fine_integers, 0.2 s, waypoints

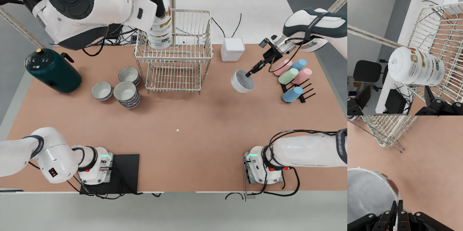R 464 -426 256, -19 50 -85, 70 -54 -47, 7. L 475 125 633, 83 -12 -55, -55 -31 -77, 89. Camera -55 18 936, 36 1 -93, -1 -100 -2
46372,-42551,25624,-23531,-10536,-445,673,47493,12472,63334,-19034,14808,-11354,8922

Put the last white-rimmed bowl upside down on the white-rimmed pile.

44560,-39750,28192,-23346,-9667,-451,0,45149,12054,63805,-20568,14577,-11092,8960
